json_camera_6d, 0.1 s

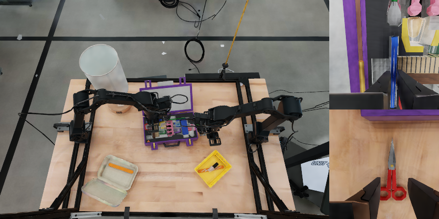R 238 121 1057, 1 41 91, -11 -91 41, 27. L -58 59 1071, 11 40 91, 11 91 -41, 5. Camera 1055, -1 -41 -91
{"right": {"position": [0.238, 0.121, 1.057], "rotation": [-0.994, 0.101, -0.037, -0.108, -0.908, 0.406], "gripper": 0.027}, "left": {"position": [-0.058, 0.059, 1.071], "rotation": [0.988, -0.145, -0.051, 0.112, 0.905, -0.409], "gripper": 0.005}}

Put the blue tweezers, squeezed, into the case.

{"right": {"position": [0.239, 0.121, 1.058], "rotation": [-0.994, 0.101, -0.037, -0.107, -0.908, 0.406], "gripper": 0.028}, "left": {"position": [-0.057, 0.061, 1.075], "rotation": [0.993, -0.120, 0.007, 0.112, 0.905, -0.410], "gripper": 0.000}}
